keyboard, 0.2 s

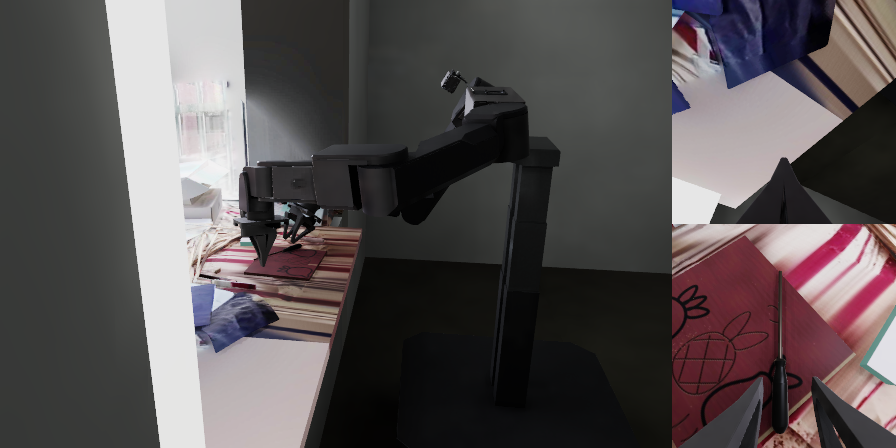R -134 637 1633, -50 77 -39, -62 0 78, 37. L -154 503 1154, 2 98 -17, 89 6 45, 0. Camera 686, 0 34 94, 100 0 0

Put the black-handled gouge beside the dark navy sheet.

R> f4 s1
